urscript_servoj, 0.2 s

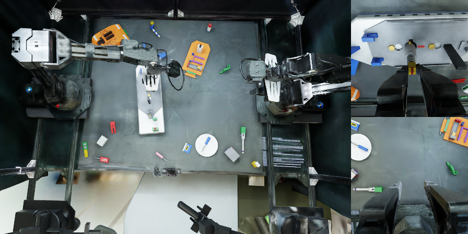R joints 1 -51 43 0 69 2, -5 -265 247, -1 47 -88, 100 0 -1, 33. L joints 8 15 8 1 77 1, 60 113 105, -2 18 -98, -99 -12 0, 11. Camera -248 -16 963, 18 0 -98, 3 -100 0
servoj([0.0151, -0.8848, 0.7432, -0.0049, 1.2035, 0.0345]) # right
rq_move(123) # right
servoj([0.1462, 0.2674, 0.1476, 0.0100, 1.3355, 0.0187]) # left
rq_move(213) # left

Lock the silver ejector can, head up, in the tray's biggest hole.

rq_move(121) # right
servoj([0.1406, 0.2786, 0.1532, 0.0085, 1.3161, 0.0226]) # left
rq_move(255) # left
